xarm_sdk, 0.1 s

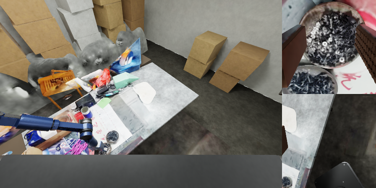R 249 -508 739, 57 -1 -82, -51 -79 -35, 75. L 231 298 100, -1 1 -100, 3 100 1, 45. Base. Camera 23 1 1049, 63 0 -78, 0 -100 0
right.set_servo_cartesian([249.4, -508.2, 738.7, -157.3, -26.7, -43.8])
right.set_gripper_position(848)
left.set_servo_cartesian([231.5, 297.6, 100.2, 179.6, -0.4, 178.5])
left.set_gripper_position(506)
base.move(0.0, 0.0, 0.0)

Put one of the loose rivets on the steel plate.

right.set_servo_cartesian([249.2, -508.4, 738.5, -157.3, -26.6, -43.9])
left.set_servo_cartesian([233.9, 299.1, 89.9, 179.6, -0.3, 179.4])
left.set_gripper_position(365)
